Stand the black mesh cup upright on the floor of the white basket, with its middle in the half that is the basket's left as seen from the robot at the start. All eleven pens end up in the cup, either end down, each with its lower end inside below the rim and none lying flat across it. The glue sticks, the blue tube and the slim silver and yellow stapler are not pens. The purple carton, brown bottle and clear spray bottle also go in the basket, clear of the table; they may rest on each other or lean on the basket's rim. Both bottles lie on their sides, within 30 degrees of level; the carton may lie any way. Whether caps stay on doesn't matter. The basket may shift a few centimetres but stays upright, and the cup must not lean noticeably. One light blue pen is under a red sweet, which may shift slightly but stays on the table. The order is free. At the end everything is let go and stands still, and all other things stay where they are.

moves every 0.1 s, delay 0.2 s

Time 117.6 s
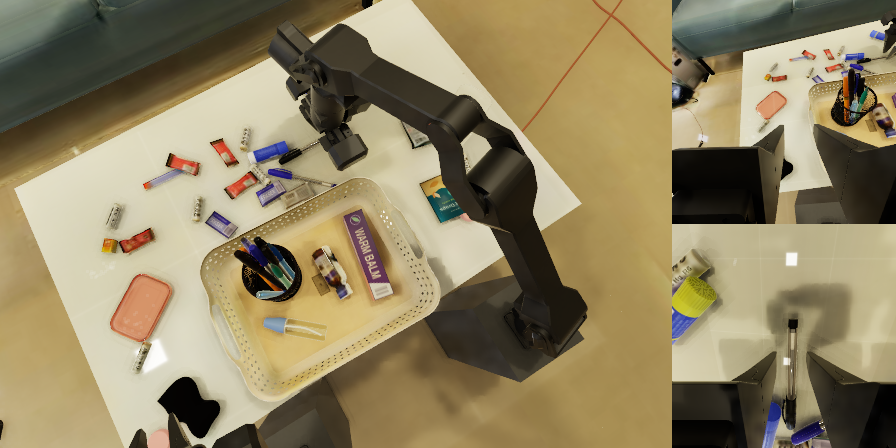C575 R495660338492599509551511415027 L456597227461571559589514542026

R500500500500499500488
R500501500500500500493
R500500500500500500493
R500500500500500500493
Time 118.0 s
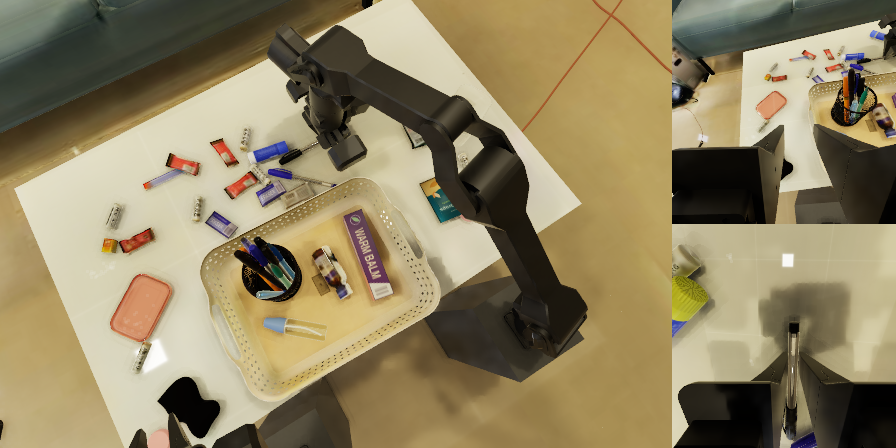C575 R495662339494600507551509415007 L456597227461571559589514542026

R500486500502500502493
R500473500504500504493
R496453493508490509493
R494441485510480513493
R491441477513469514493
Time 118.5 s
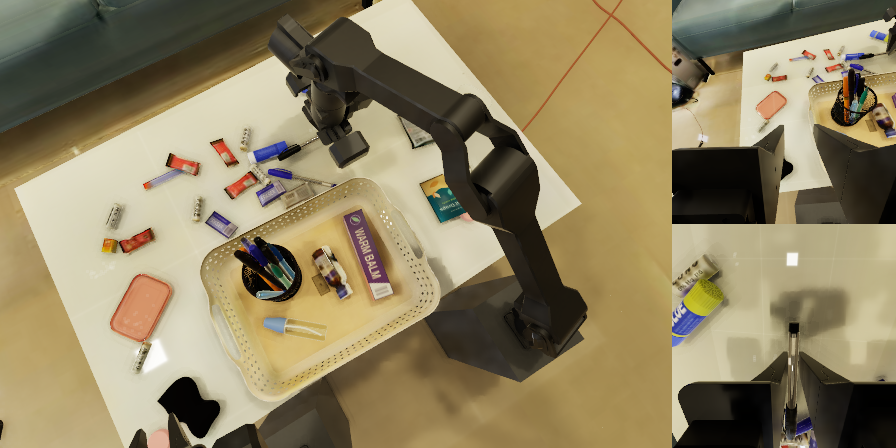C575 R495654338490599511552515416007 L456597227461571559589514542026

R489449472514465513493
R489454471517463512493
R488453470519464512493
R488454469522466512493
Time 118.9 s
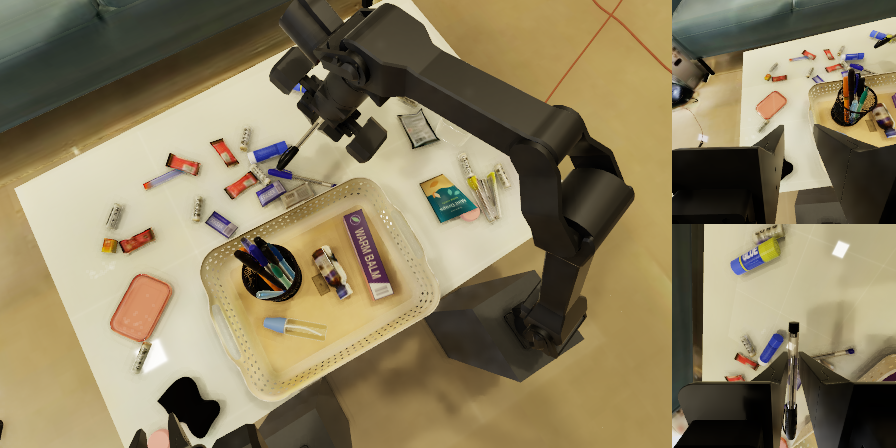C575 R491632329465592518576539449007 L456597227461571559589514542026

R488456467524467512493
R487458465527469511493
R486461462528470511493
R485466458530473510493
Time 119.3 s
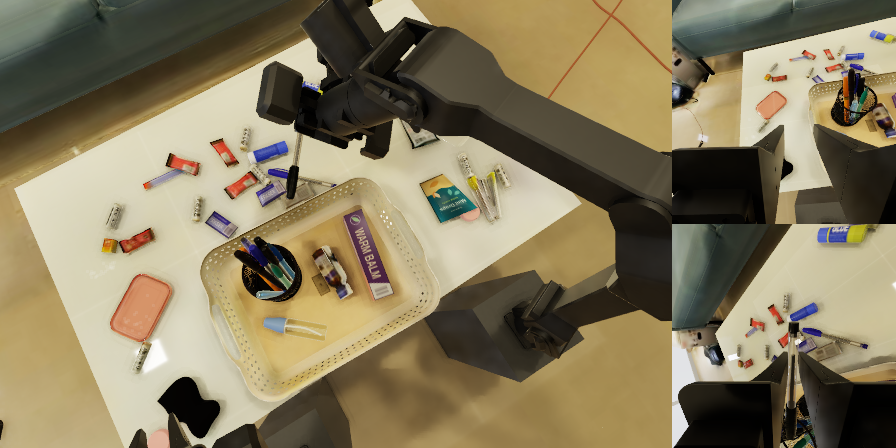C575 R486614317441577522580560503007 L456597227461571559589514542026

R485468457532475510493
R483473452534477510493
R482476450536479510493
R482482447536483510493
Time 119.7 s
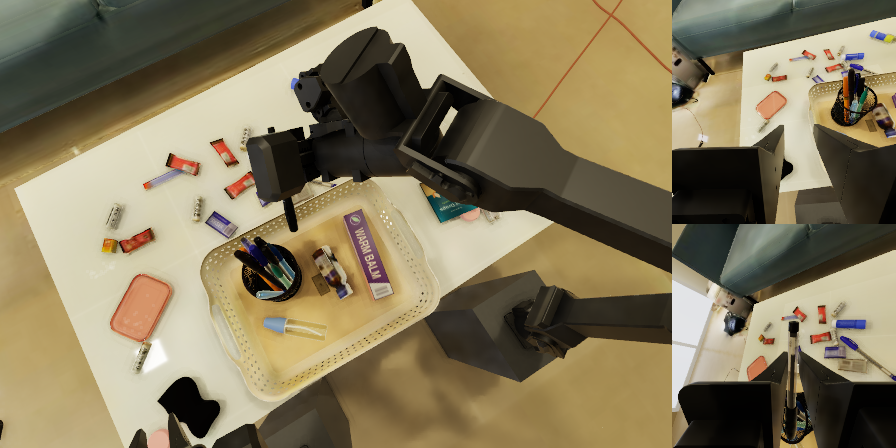C575 R480600299421557524559557557007 L456597227461571559589514542026

R481486446536485510493
R485492457527490507493
R490495468519494505493
R496497486509498503493
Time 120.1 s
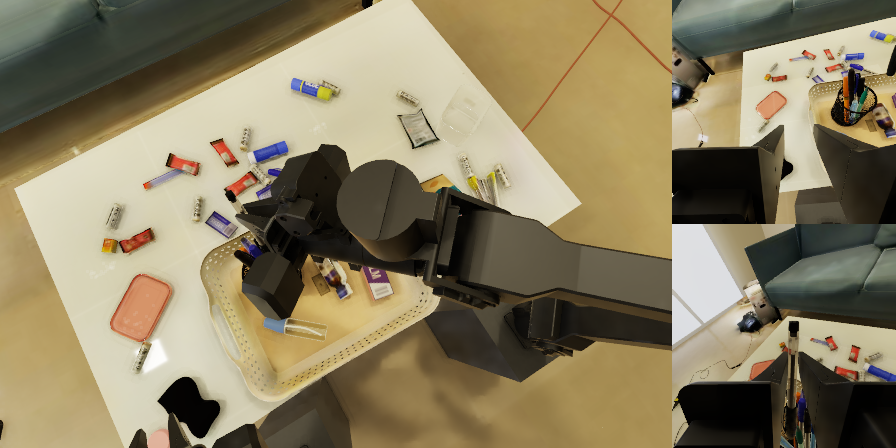C575 R472594278409533525534527590007 L456597227461571559589514542026

R499499495503499501493
hold
hold
hold
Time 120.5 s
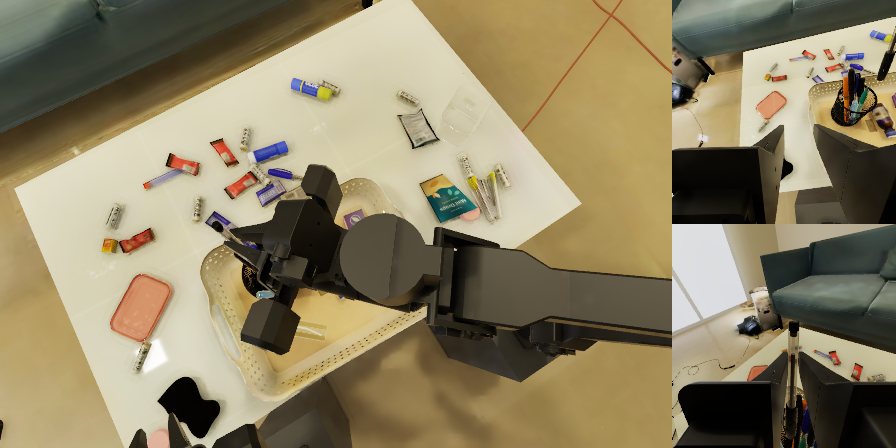C575 R471593273407527526531516594007 L456597227461571559589514542026

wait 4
R500511500500500500509
R500521499
R501532498
R501537497
R502540498
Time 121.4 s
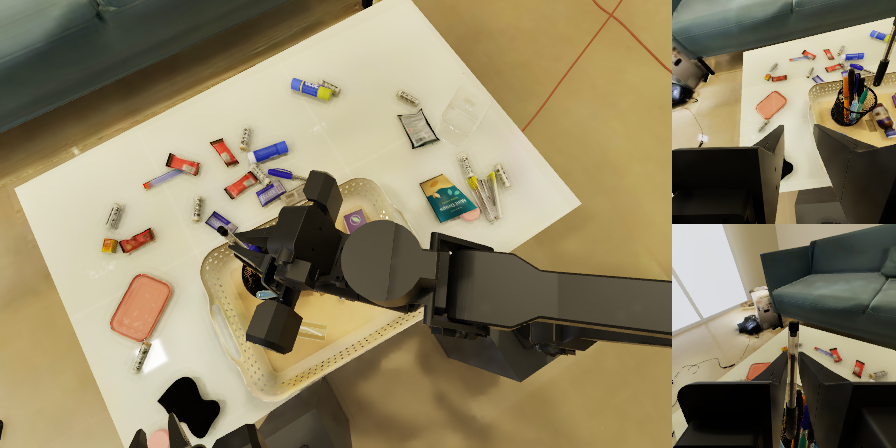C575 R471598272407527525530516594008 L456597227461571559589514542026

R502540498
R502539498
R502540497
R501532499
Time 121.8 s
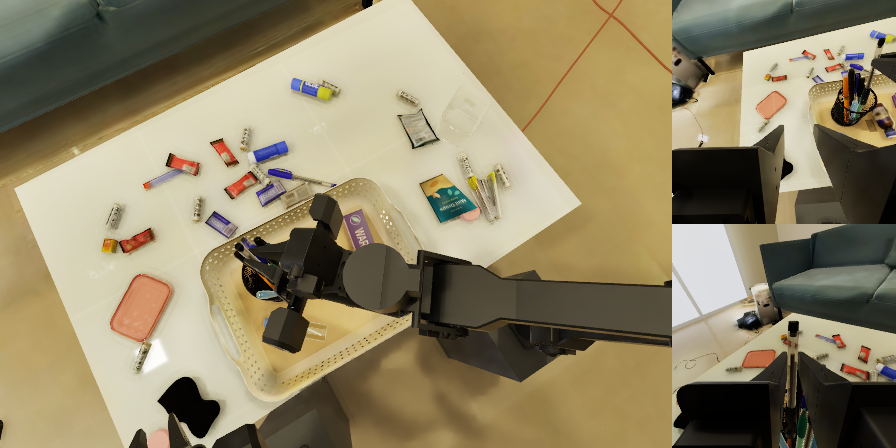C575 R471614271407527525530516594008 L456597227461571559589514542026

R501526499
R501513500500501500519
R501505499500501500519
R500501500500500500510
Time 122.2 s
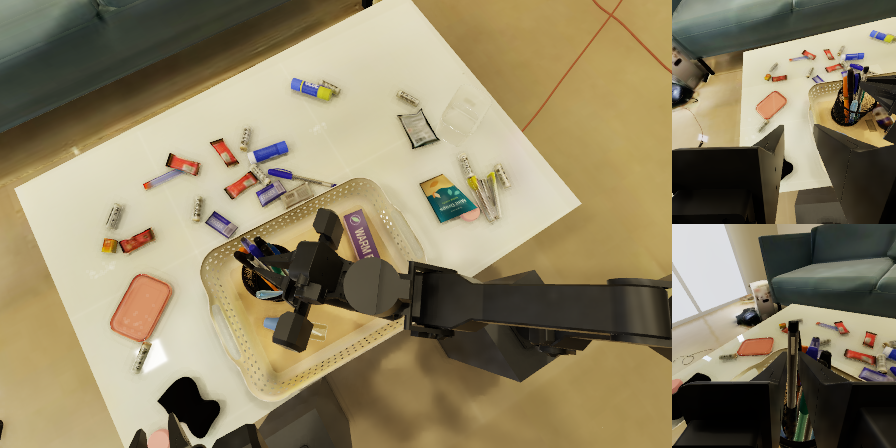C575 R472625270407527525530516594013 L456597227461571559589514542026

hold
hold
hold
hold
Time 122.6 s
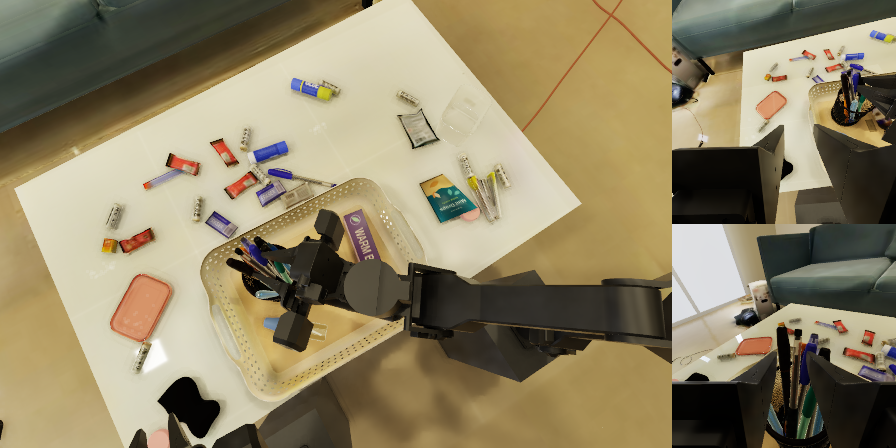C575 R472626271407527526531517594027 L456597227461571559589514542026

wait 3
R503487499
R505475498
R510465504488504498500
R514460509476507496500
R513471515467512495500
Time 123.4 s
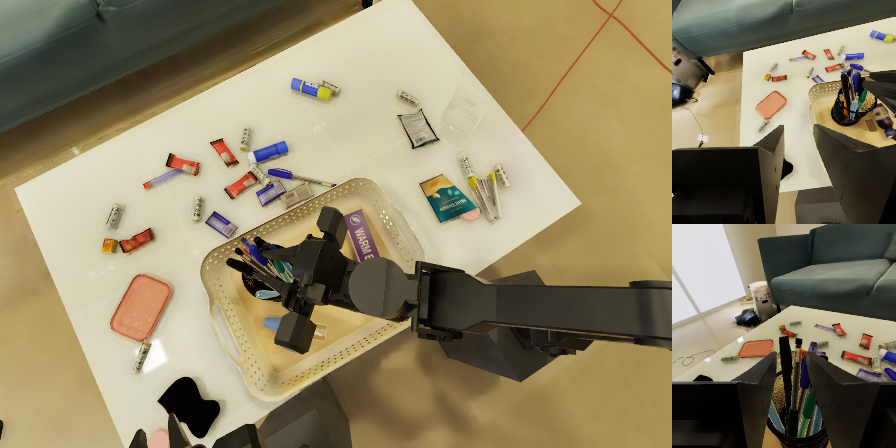C575 R474620271407528526531518593027 L456597227461571559589514542026

R511487516464514493500
R509498519463517493500
R508500519464518493500
R507503518465520493500
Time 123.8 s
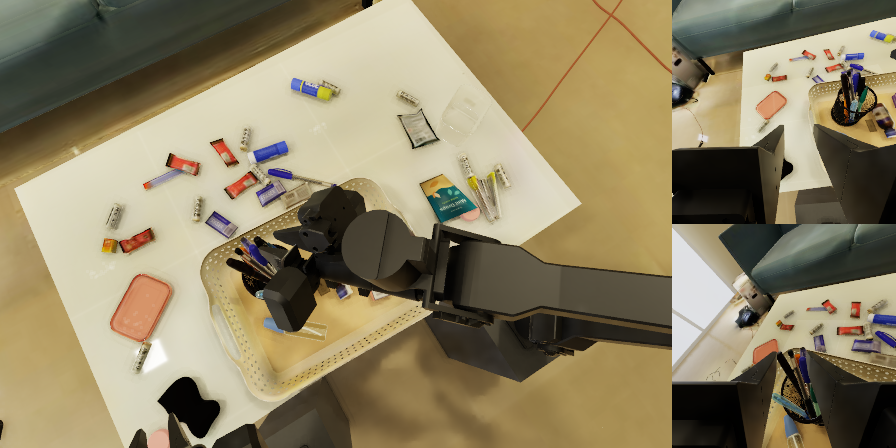C575 R478611277415547525549552570027 L456597227461571559589514542026

R508504519466522492500
R508506520468524491500
R508507519469526491500
R508508519471528491500
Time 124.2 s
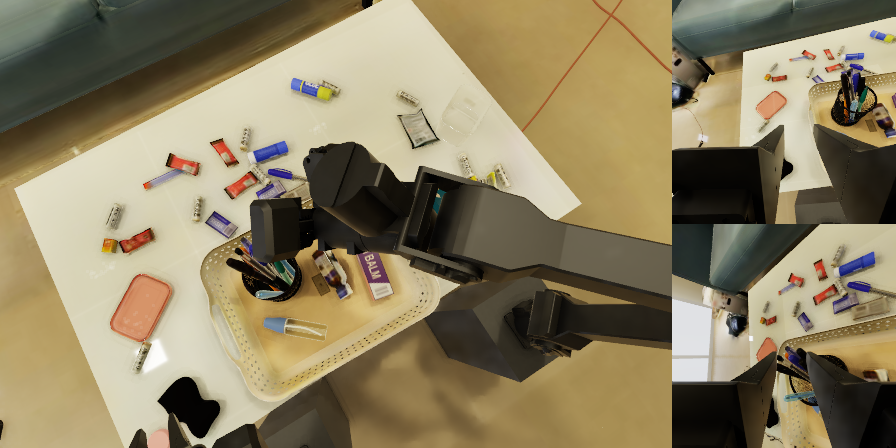C575 R482612284428567520570568521027 L456597227461571559589514542026

R508509519473529491500
R508511519475530490500
R508513520476532489500
R509516520478534489500
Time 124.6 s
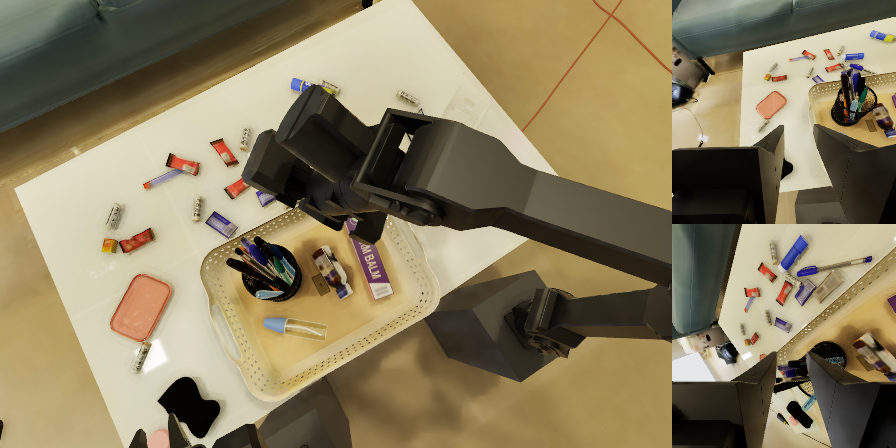C575 R485616292446583516576556466027 L456597227461571559589514542026

R509518520480534489500
R509521520483535488500
R509523521485536487500
R509528521487537486500
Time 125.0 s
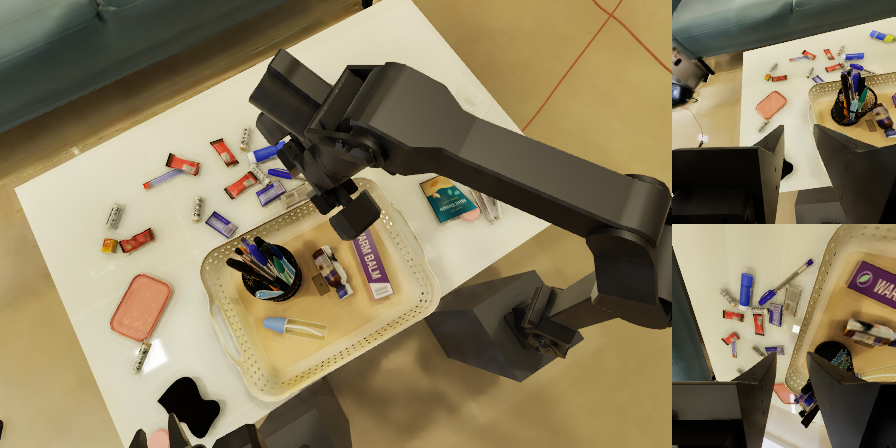C575 R488623300466594510555528422027 L456597227461571559589514542026

R508531521489537487500
R509538522491536486500
R509541522493535486500
R506535517496526489500
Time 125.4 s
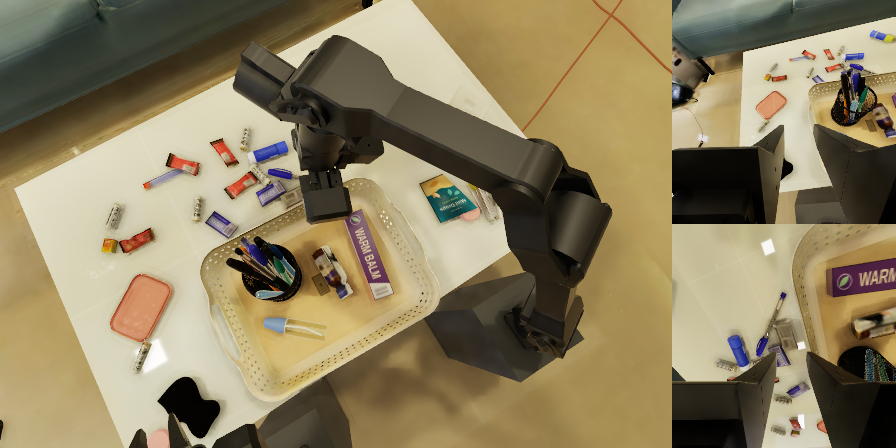C575 R492635308489599504511506401027 L456597227461571559589514542026

R504527511499518493500
R502513505500508497500
R501504502500503499500
hold
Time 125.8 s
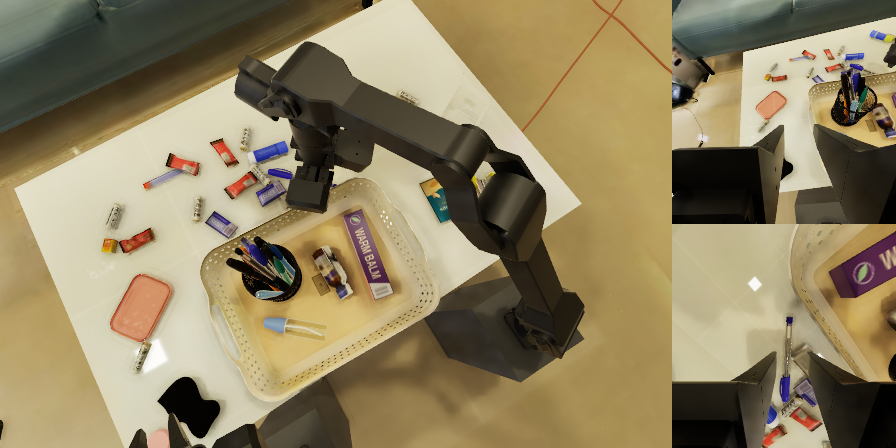C575 R494648314504600501479501402027 L456597227461571559589514542026

hold
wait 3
R501511500499500499500
R503524499498500497500
R504529499498500497500
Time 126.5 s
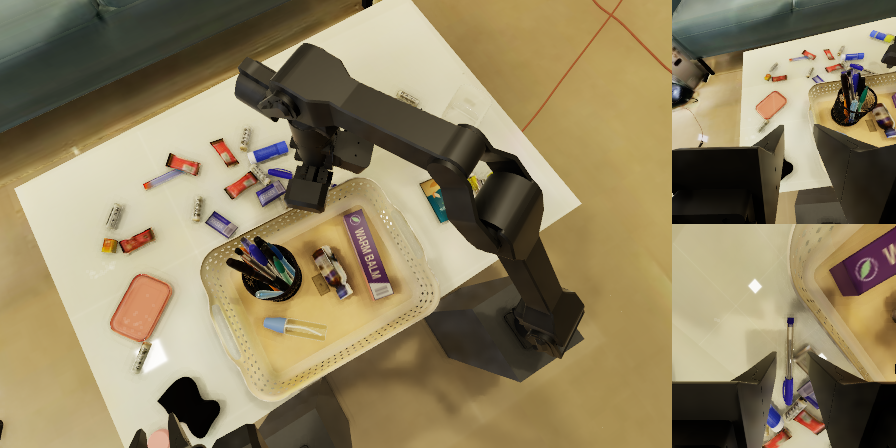C575 R494648314504600501477502403027 L456597227461571559589514542026

R503526499498501497500
R502520500
R501516500
R500509500500500500473
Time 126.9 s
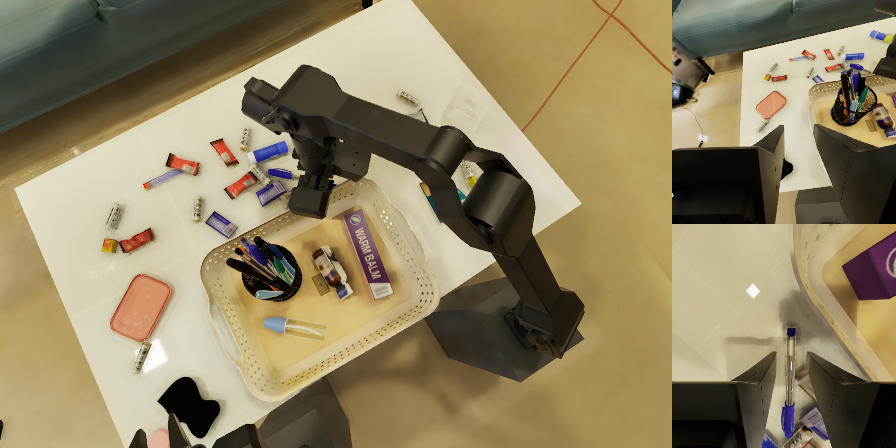C575 R495659314508600498477500403027 L456597227461571559589514542026

R500504500500500500473
R500500500500500500487
R500501499500500500494
R500500500500500500494
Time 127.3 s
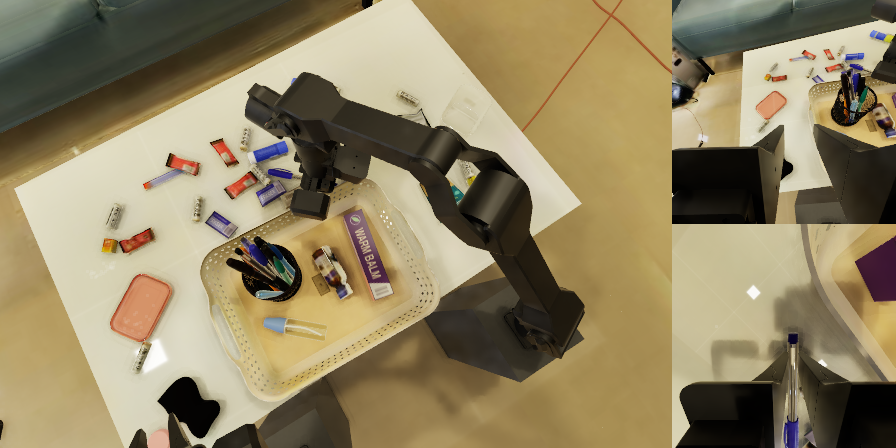C575 R496662314508600499477501403006 L456597227461571559589514542026

R500500500500500500494
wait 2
R500487499500500501494
R500474499501500502494
R497455495504490508494
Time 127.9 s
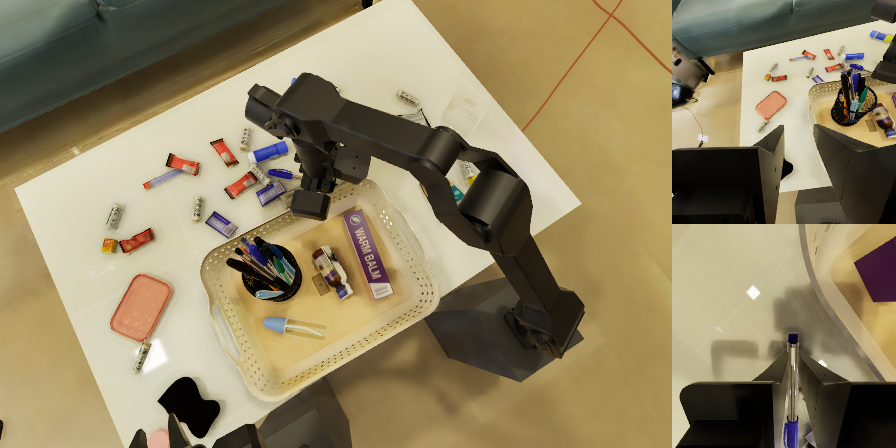C575 R496661314508600498477500403006 L456597227461571559589514542026

R494443491505480513494
R490444486507469516494
R489452483508464516494
R488459481511462515494
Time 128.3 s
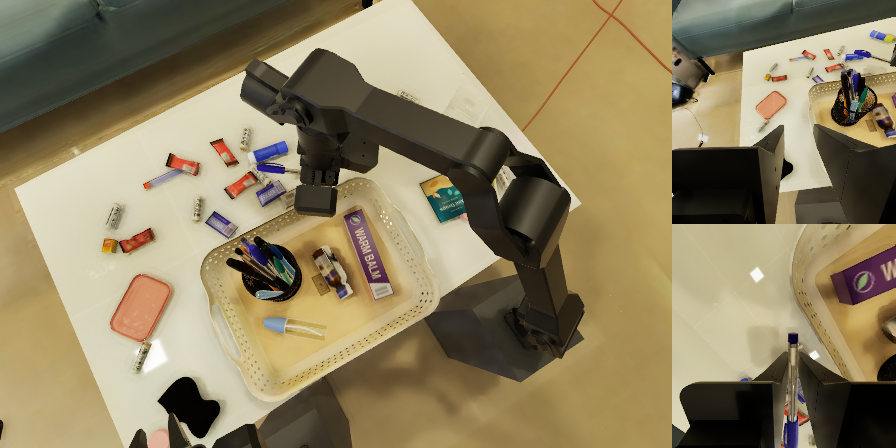C575 R494643311496600503495503400006 L456597227461571559589514542026

R488459481513463514494
R488462482516464514494
R488464482518464514494
R488468481520465513494
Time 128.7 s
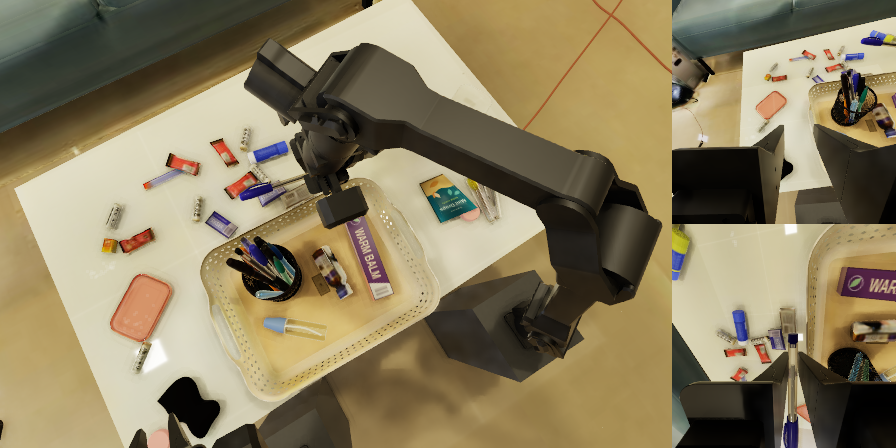C575 R490626304472595510542522412006 L456597227461571559589514542026

R488469481522466512494
R488471481525468511494
R489472482527469511494
R489476482529471511494
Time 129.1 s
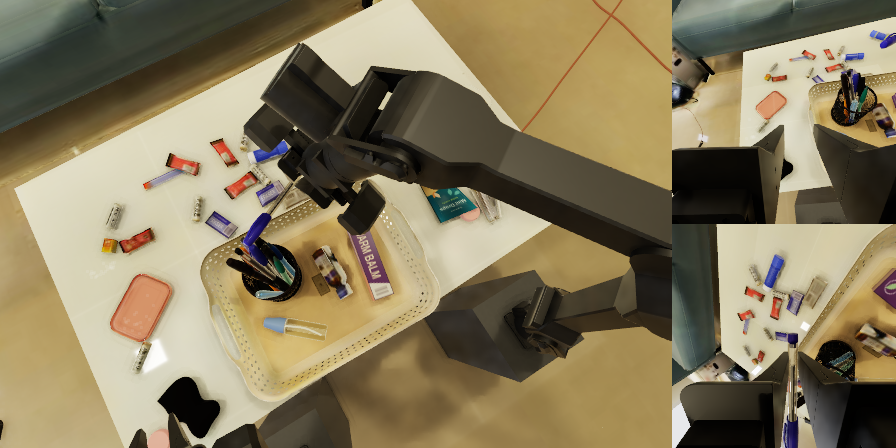C575 R485613297449584516570552451006 L456597227461571559589514542026

R489477482530473510494
R488479481532475509494
R489480482533476509494
R489482481535478509494
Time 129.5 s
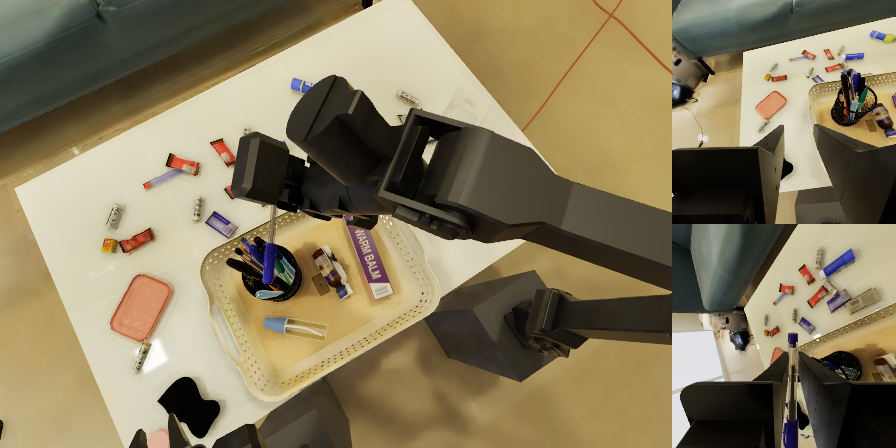C575 R480604289429567521570571506006 L456597227461571559589514542026

R489483481536480509494
R489484481538483508494
R489485482539485508494
R490487483538488508494
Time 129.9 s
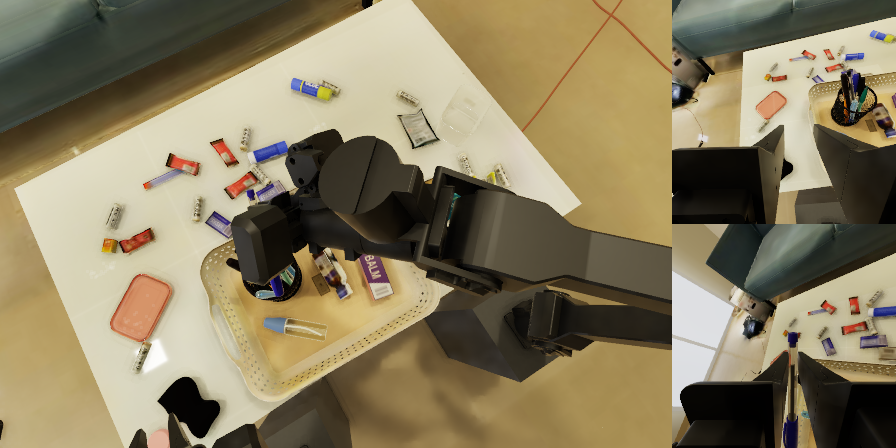C575 R475597282415546525551563559006 L456597227461571559589514542026

R491489483536490507494
R493491487528494505494
R496494491521497504494
R498496496510499502494
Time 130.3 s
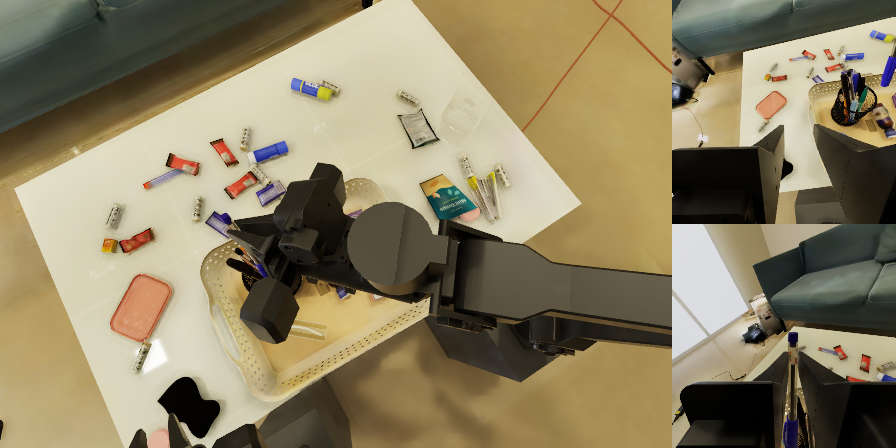C575 R471592275407523527533528590006 L456597227461571559589514542026

R499499498503500501494
hold
hold
hold
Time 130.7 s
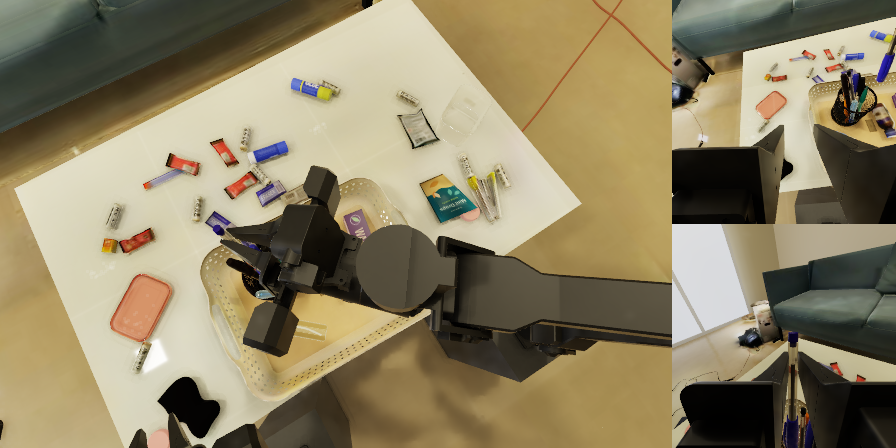C575 R470591273405517528530516594006 L456597227461571559589514542026

hold
R500510500500500500509
R501521500
R502533498
R502537497
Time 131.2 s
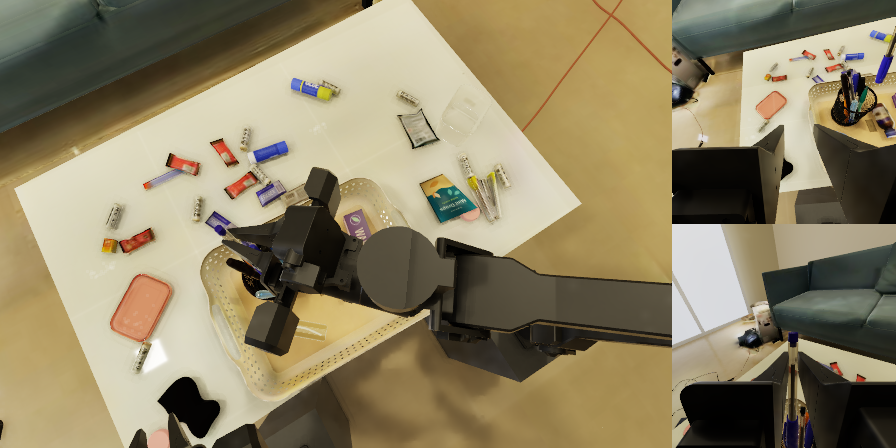C575 R470593273405516528531516594006 L456597227461571559589514542026

R502539497
R502538498
R503538498
R502538497
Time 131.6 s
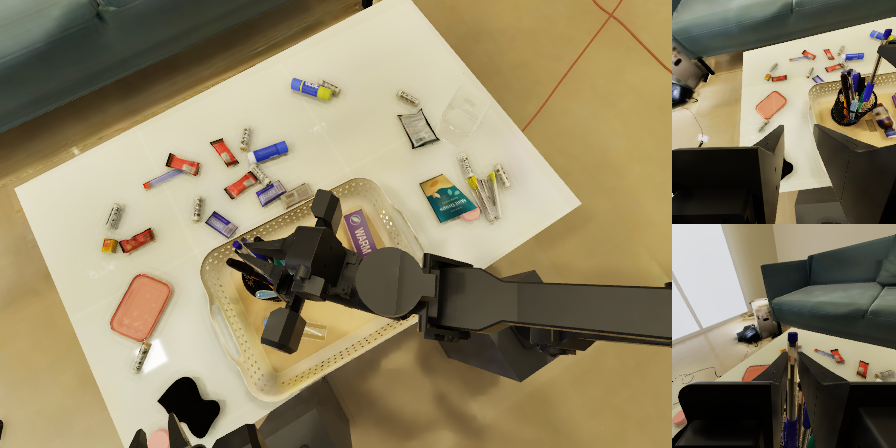C575 R471608272405517528531516594007 L456597227461571559589514542026

R502533498
R502526498
R501512499500500500520
R501504500500500500520
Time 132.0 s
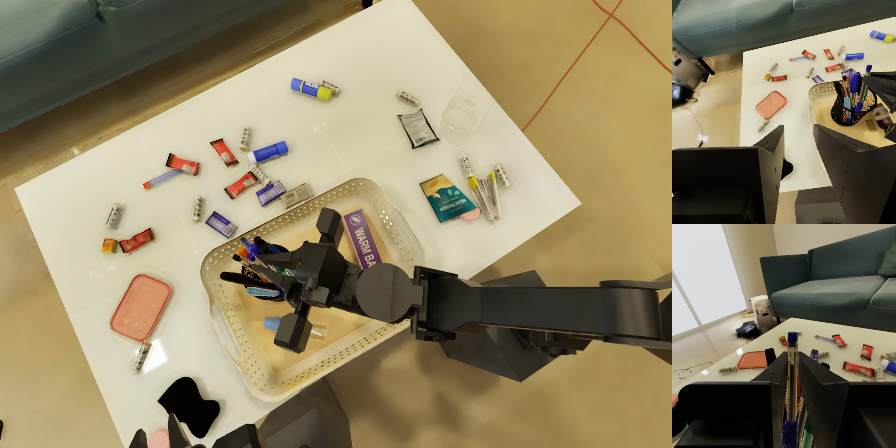C575 R472622271405517528531516594007 L456597227461571559589514542026

R500500501500500500510
hold
hold
hold
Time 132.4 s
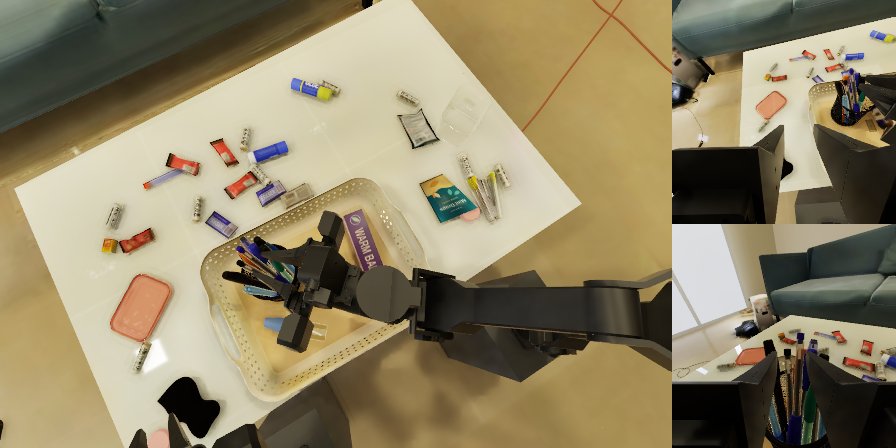C575 R472624271406517528531516594026 L456597227461571559589514542026

R503489499
R505480498
R515466501
R525459504
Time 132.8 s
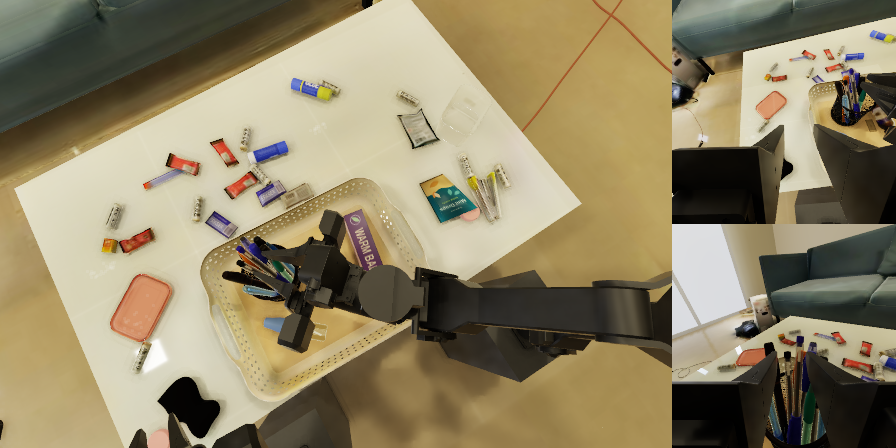C575 R473622271406517528531516594026 L456597227461571559589514542026

R539465514500500500510
R549476519500499500510
R551486522500500499511
R548488520
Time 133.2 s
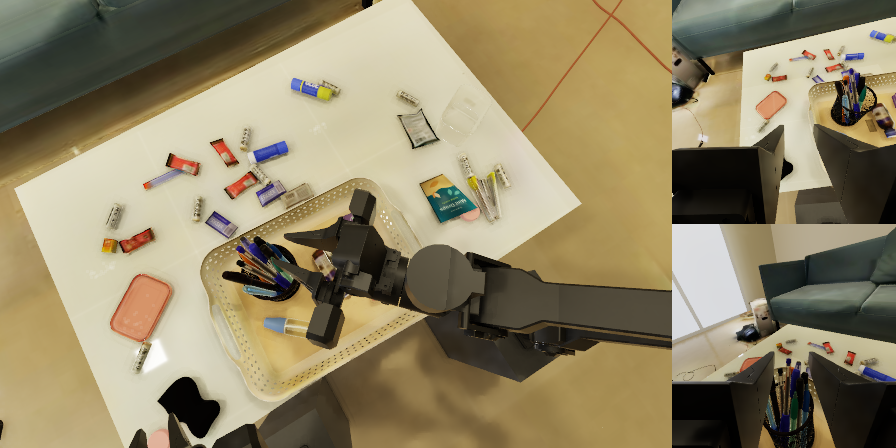C575 R485607274406516528531517594035 L456597227461571559589514542026

R535492515500500499506
R523494510
R511497504
R504499502
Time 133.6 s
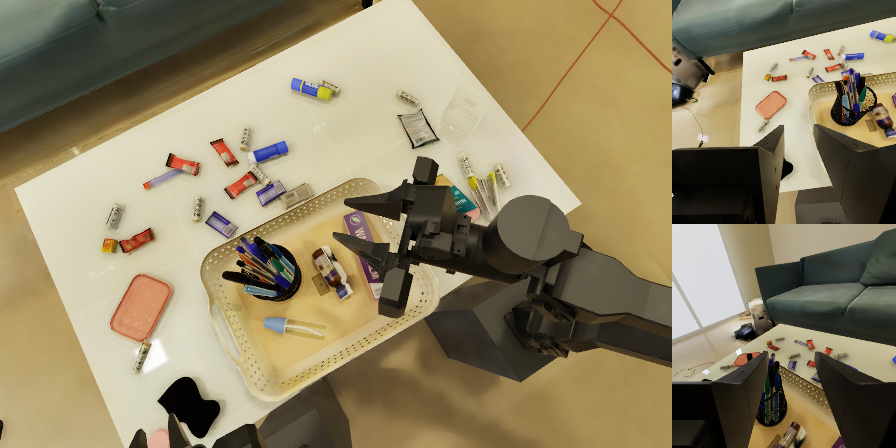C575 R502603282406517528531517593043 L456597227461571559589514542026

hold
hold
hold
hold
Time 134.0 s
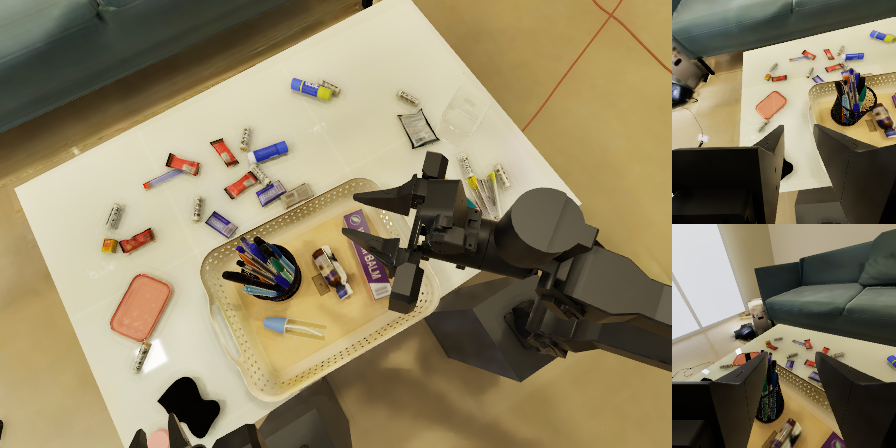C575 R503602283406517528531517594043 L456597227461571559589514542026

hold
hold
hold
hold
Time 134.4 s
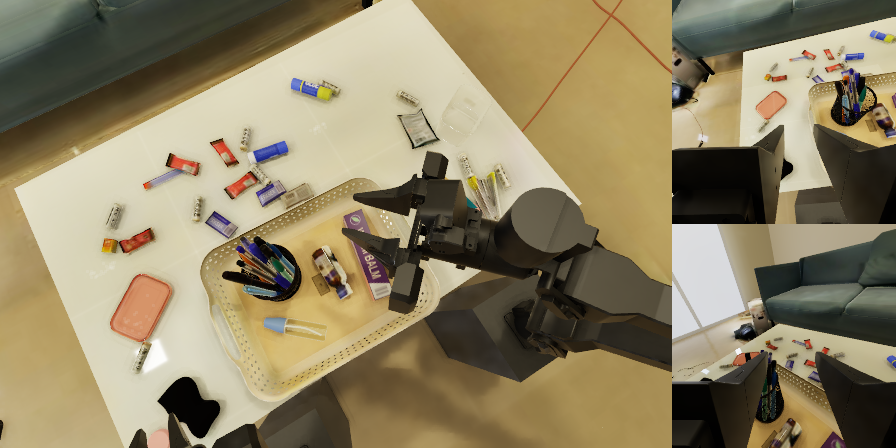C575 R503602283406517528531517594043 L456597227461571559589514542026

hold
hold
hold
hold
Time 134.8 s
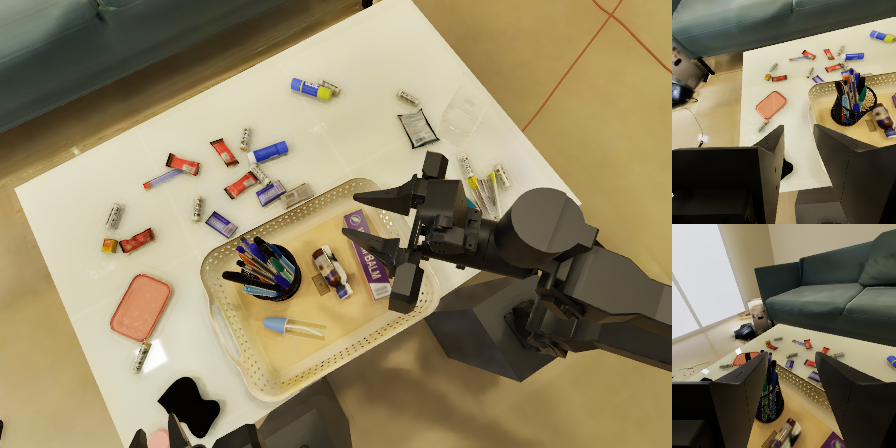C575 R503602283406517528531517594043 L456597227461571559589514542026

hold
hold
hold
hold
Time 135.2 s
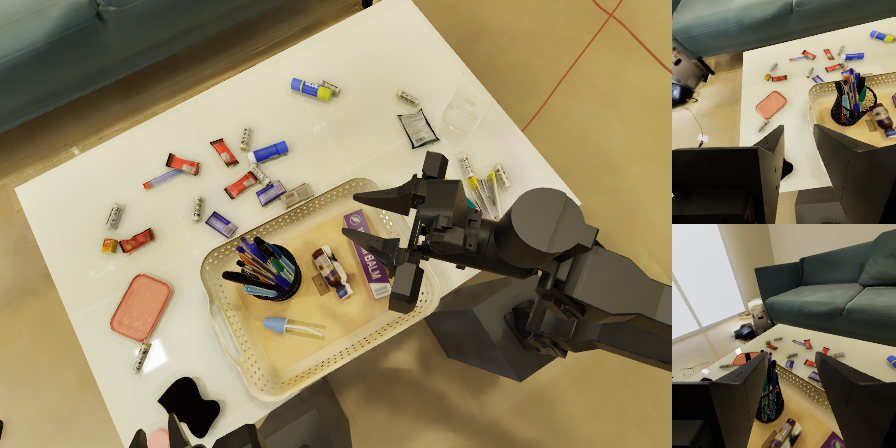C575 R503602283406517528531517594043 L456597227461571559589514542026

done
